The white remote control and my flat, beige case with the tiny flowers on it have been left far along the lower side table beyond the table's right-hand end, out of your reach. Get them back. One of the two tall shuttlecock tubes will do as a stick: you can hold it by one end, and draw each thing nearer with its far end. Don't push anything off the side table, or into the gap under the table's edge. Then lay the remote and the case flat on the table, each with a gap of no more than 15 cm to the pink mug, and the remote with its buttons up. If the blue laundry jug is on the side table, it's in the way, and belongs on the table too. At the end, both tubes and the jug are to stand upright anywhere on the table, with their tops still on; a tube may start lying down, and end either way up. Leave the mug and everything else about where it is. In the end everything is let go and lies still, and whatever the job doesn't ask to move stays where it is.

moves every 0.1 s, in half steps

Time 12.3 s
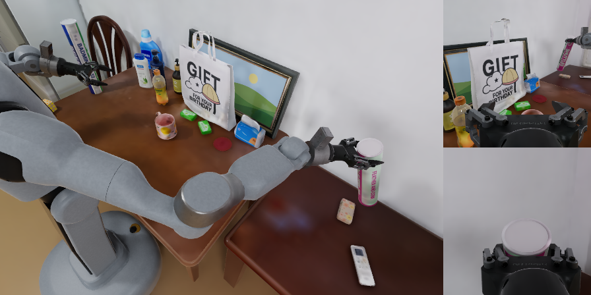C549 R632641367599514509509500400068e488608304 L390640469596526505505501400101e244619413

R523502480502506499490e500516518
R505492496e497510500
hold
R498500504
hold
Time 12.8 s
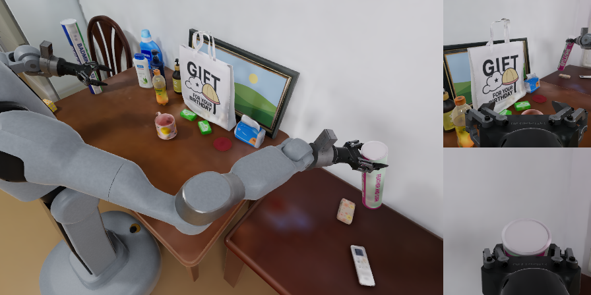C549 R634640366599513507507501400068e488610306 L390640469596526505505501400101e244619413

hold
hold
hold
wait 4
R501524502
R501546502
